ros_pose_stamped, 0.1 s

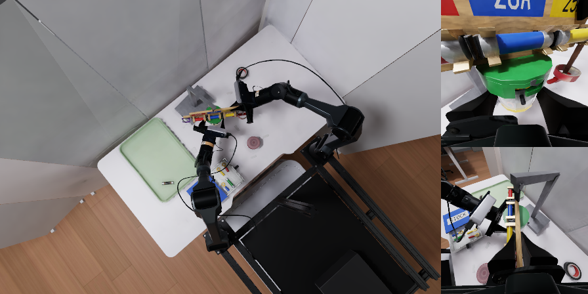R 378 -96 237, 39 64 -66, 85 -53 0, 8. L 419 -27 128, 58 -78 -24, -80 -59 -2, 71. Camera 179 144 1284, 10 -9 -99, -65 -76 0
right_pose: {position: {x: 0.3783, y: -0.0958, z: 0.2370}, orientation: {x: -0.798, y: -0.442, z: -0.358, w: 0.200}}
right_gripper: {position: 0.0079}
left_pose: {position: {x: 0.4192, y: -0.0274, z: 0.1282}, orientation: {x: 0.701, y: -0.360, z: 0.553, w: 0.271}}
left_gripper: {position: 0.0710}

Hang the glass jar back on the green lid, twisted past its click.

right_gripper: {position: 0.0000}
left_pose: {position: {x: 0.4197, y: -0.0240, z: 0.1276}, orientation: {x: 0.706, y: -0.359, z: 0.552, w: 0.261}}
left_gripper: {position: 0.0298}
